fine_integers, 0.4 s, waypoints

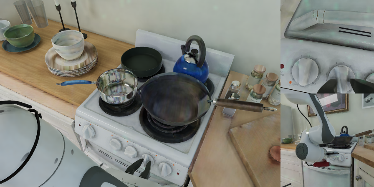R 493 -177 105, 92 2 -38, -11 97 -21, 25. Camera 164 -352 861, 60 35 -72, 50 -87 -1
49331,-17688,10494,-2490,19519,-1330,2521

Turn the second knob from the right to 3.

49331,-17687,10494,-2492,19509,-1345,696
